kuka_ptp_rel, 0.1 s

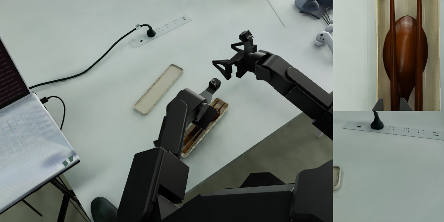R joints 3 5 -2 -105 -4 -1 31, 451 -236 94, 94 -2 -33, -2 -100 2, 99. L joints 45 -21 -72 87 47 -28 -61, 375 -22 37, 2 -43 -90, -100 -4 0, 13. Camera 118 431 814, 37 -42 -83, -74 -67 1

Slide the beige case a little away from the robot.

L: PTP_REL {A1 0.09, A2 -0.08, A3 0.08, A4 0.19, A5 0.06, A6 0.01, A7 -0.06}
L: GRIP(13.0)
